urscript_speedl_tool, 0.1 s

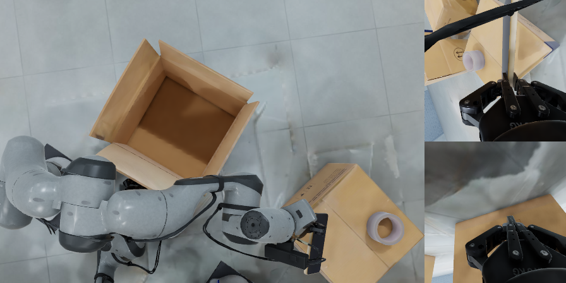R -190 1663 -74, 30 79 53, -70 -20 69, 0. L 352 1294 -193, 63 77 -12, -76 64 15, 13. Camera 1751, 4 100 4, 100 -4 0

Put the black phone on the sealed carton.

speedl(in_tool([0.000, 0.000, 0.000, 0.00, 0.00, 0.00]), a=5) # right
rq_move(255) # right
speedl(in_tool([0.023, -0.031, 0.086, 0.42, -0.36, -0.36]), a=5) # left
rq_move(255) # left
